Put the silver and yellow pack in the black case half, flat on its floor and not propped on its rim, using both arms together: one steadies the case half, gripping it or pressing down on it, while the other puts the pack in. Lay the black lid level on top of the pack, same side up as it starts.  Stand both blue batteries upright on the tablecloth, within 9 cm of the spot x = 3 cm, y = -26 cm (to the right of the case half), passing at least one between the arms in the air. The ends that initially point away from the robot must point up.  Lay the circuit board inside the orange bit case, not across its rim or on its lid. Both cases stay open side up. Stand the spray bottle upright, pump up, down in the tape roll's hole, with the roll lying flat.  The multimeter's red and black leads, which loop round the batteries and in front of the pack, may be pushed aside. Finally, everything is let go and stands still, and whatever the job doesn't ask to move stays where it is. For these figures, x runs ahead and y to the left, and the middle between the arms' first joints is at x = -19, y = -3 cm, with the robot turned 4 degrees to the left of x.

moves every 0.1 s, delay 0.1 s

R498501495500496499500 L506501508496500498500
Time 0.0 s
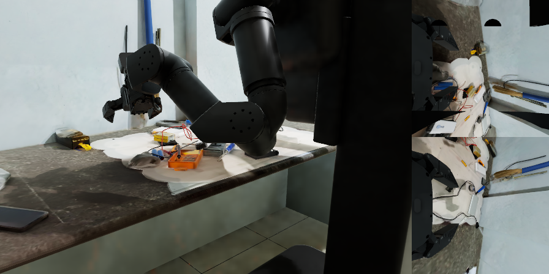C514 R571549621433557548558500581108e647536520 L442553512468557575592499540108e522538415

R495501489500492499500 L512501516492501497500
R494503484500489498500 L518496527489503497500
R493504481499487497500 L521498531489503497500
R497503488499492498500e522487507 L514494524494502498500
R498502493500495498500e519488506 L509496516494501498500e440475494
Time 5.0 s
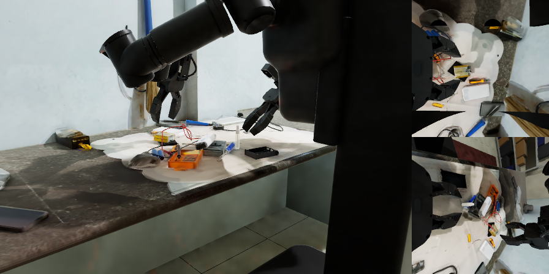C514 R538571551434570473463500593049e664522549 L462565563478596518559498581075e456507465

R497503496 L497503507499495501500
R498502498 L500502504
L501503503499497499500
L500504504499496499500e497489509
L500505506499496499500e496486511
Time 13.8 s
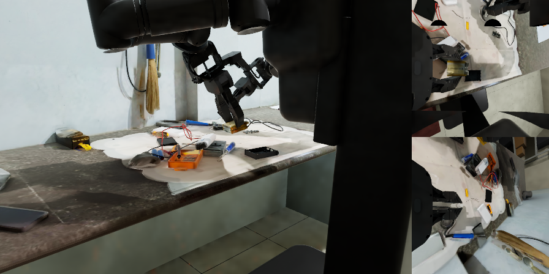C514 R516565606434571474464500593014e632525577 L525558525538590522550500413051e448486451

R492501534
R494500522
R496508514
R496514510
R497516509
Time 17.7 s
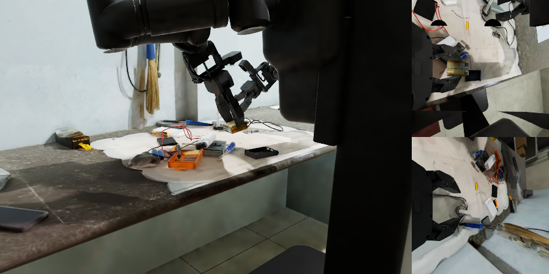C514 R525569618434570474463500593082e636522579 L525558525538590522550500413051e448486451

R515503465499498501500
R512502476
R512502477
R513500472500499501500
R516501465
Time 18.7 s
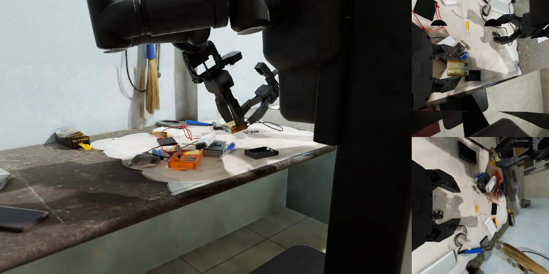C514 R537571589433568470458500591084e655522563 L525558525538590522550500413051e448486451

R511502476
R512500471500499501500
R514501465
R511502476
R511501475499498501500
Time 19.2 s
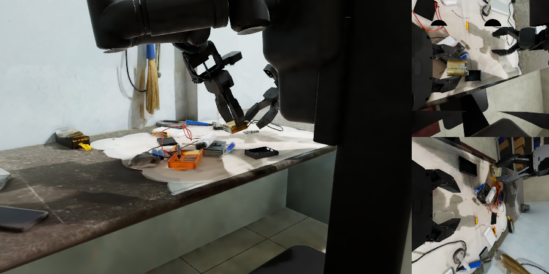C514 R543572575433567468457500590084e664519554 L525558525538590522550500413051e448486451

R512501471
R514502466500498500500
R511501475
R511501476499499501500
R512501471
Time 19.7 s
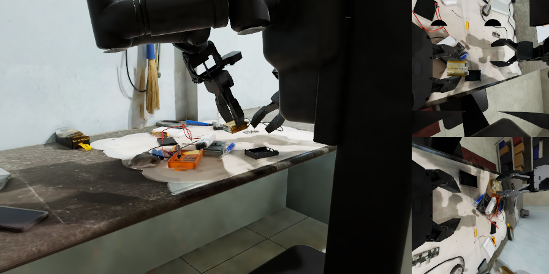C514 R549572561434566466454500589084e670515545 L525558525538590522550500413051e448486451

R514502465499499500500
R510501475
R510501476499499501500
R511501475
R512502474499499500500
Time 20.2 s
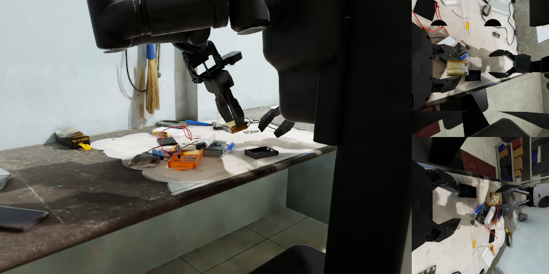C514 R554573548433565464453500588084e676509537 L525558525538590522550500413051e448486451

R509501479
R506500484500499500500
R503500490
R503500492
R503500492
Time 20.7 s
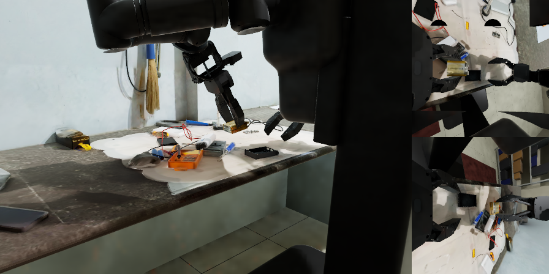C514 R558574540434565463452500588084e679505532 L525558525538590522550500413051e448486451

R503500491499499501500
R503499492
R503501493
R503501494
R502499493
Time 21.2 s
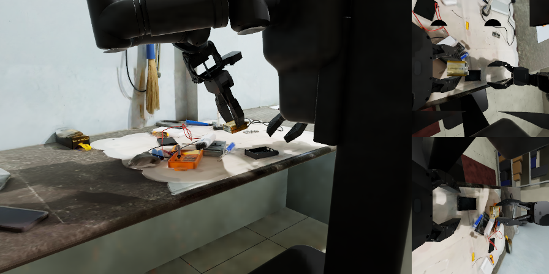C514 R559574536433565462451500587084e680502530 L525558525538590522550500413051e448486451

R502499495
R501499497
hold
hold
hold
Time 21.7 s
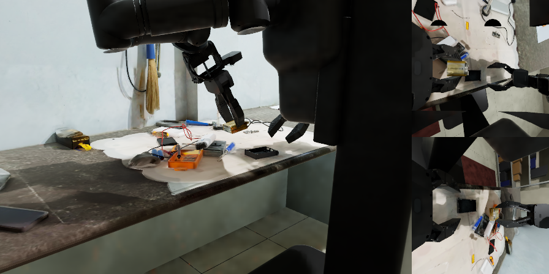C514 R560574534434564462451501587084e681502529 L525558525538590522550500413051e449487453

R491507496 L508504500499500501490
R484515492501499500500 L516507500498500503490
R484518491 L525511500497501505490
R487516493 L530513502497500506490
R491513495 L526511502497501504490
R495507498 L521511503498501503490e512504539
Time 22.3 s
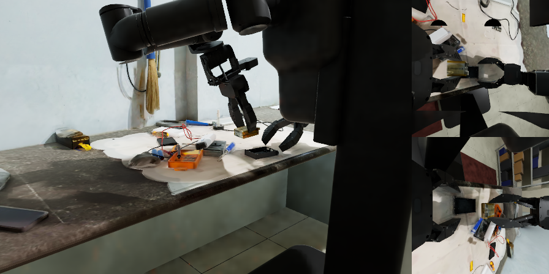C514 R554581531434565462450500587084e677508531 L536563524532593518550500413051e452493470

R498503500 L516512503498499504490e511495536
L514512501497500504490
L511510502498500504490
L509509501499500503490
L505506501e503486514
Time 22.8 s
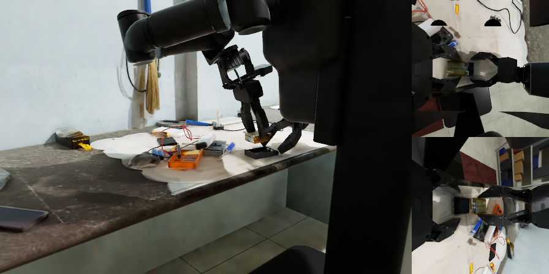C514 R553582531434565462450500587084e676510532 L544568525526595515550500414051e457494485

L503506501499500501490e501482512
L500506501499501503490
L502507500
L502506502
L502507502499500501490
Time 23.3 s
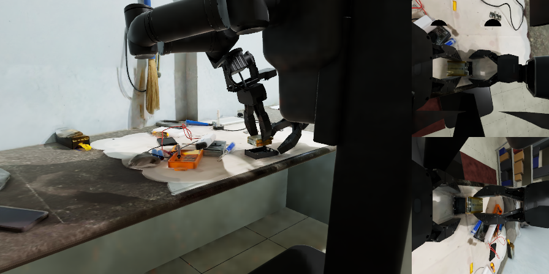C514 R553582531434565462450500587084e676510532 L546571526524596514550500413051e459490491

L503506501499500502490e505492511
R500500500500499500460 L502504500e503491508
R500500500500499500460 L499502501
R501499499499500500460 L499501501
R501499499499500500460
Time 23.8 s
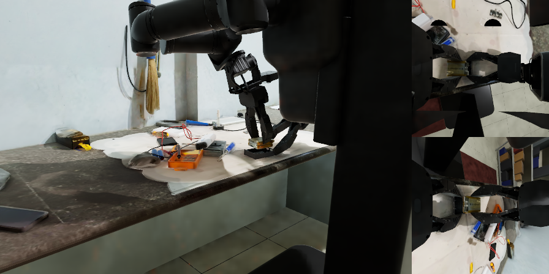C514 R553582531434565462450500587058e676510532 L547573526522597513550500413051e460489493

R501500499500500500460
R501500500500499500460
hold
hold
hold
